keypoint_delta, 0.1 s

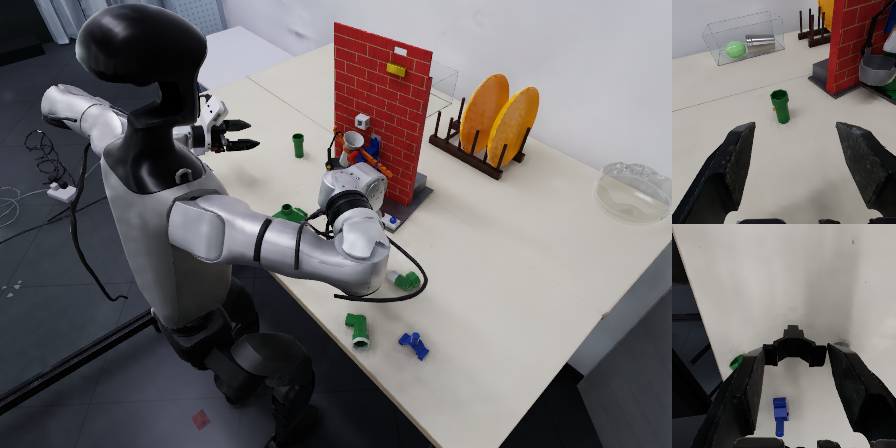R 39 608 504, -1 100 0, 78 1 62, 43. L -193 564 832, 85 25 45, 43 14 -89, 59. Camera 683, 0 72 70, 100 0 0

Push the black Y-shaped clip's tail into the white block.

R495495504534501551464497500 L500500500502501496498500504
